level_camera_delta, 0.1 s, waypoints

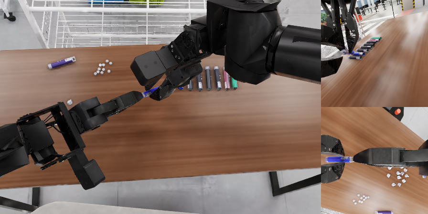R 16 774 319, -37 93 -7, -51 -14 85, 13. L -19 761 295, 69 50 52, -56 83 -5, 19. Camera 901, 5 94 34, 100 -5 0

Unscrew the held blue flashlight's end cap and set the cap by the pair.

R500501500500499500487 L505505503500500499501
